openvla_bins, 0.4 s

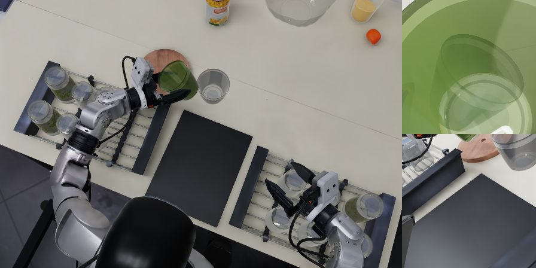R 171 85 854, -63 -64 43, 76 -40 52, 77. L -52 -123 982, 90 -34 28, 43 62 -65, 74. Camera 1020, 0 -30 -95

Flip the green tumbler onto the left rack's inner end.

117 106 118 145 89 148 239 148 149 100 121 172 125 103
